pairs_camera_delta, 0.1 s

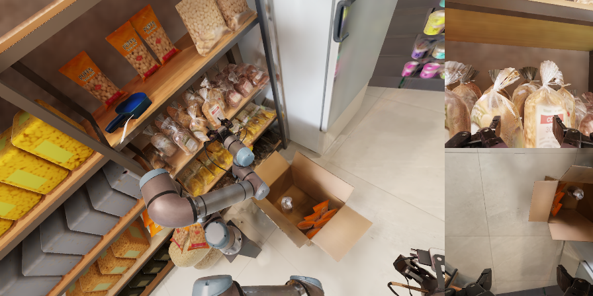R 521 316 449, 64 12 76, -65 -44 62, 88. L -50 -133 994, -51 -58 63, 78 -63 5, 72. Camera 1802, -35 -52 -78

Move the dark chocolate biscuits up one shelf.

L: position x=-102 y=+38 z=-30 rotation rx=-3.4 ry=-7.2 rz=-7.7 grip=+1
